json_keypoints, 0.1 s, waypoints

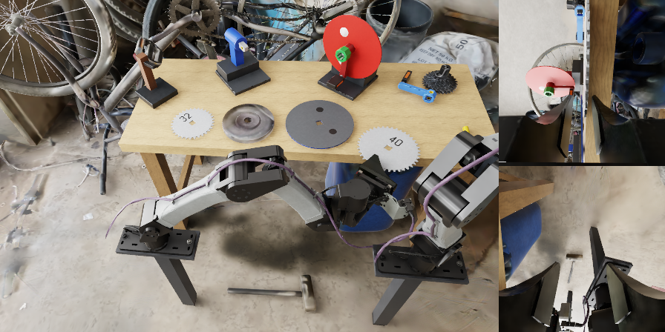R 121 -501 606, 8 -30 -95, -96 -28 1, 61. L 237 -231 552, 81 -58 1, 0 -1 -100, 25. Camera -410 -17 1332, 61 12 -78, 12 -99 -6
{"right": {"points": [112.2, -464.6, 719.8, 160.2, -489.9, 605.4, 82.8, -512.1, 606.3]}, "left": {"points": [139.7, -161.2, 551.6, 237.1, -231.6, 529.9, 237.2, -230.9, 574.9]}}

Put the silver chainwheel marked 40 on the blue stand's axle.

{"right": {"points": [111.8, -464.6, 719.9, 160.0, -490.2, 605.8, 83.2, -511.6, 606.0]}, "left": {"points": [139.9, -160.2, 549.9, 237.8, -229.4, 527.2, 238.3, -229.2, 570.9]}}
